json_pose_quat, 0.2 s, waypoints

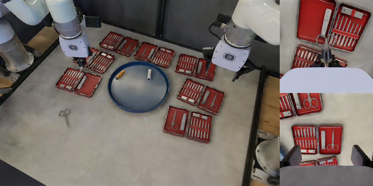R 177 -286 128, 1 0 -100, -9 -100 0, 89. L 71 245 61, 0 0 -100, -33 94 0, 6. Camera -358 -215 703, 50 23 -83, 40 -91 -1
{"right": {"position": [0.177, -0.286, 0.128], "rotation": [0.002, -0.999, 0.043, -0.004], "gripper": 0.089}, "left": {"position": [0.071, 0.245, 0.061], "rotation": [0.002, -0.168, 0.986, 0.002], "gripper": 0.006}}

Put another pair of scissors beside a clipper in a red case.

{"right": {"rotation": [0.001, -0.999, 0.043, -0.003]}, "left": {"position": [0.121, 0.273, 0.056], "rotation": [0.002, -0.069, 0.998, 0.001], "gripper": 0.000}}
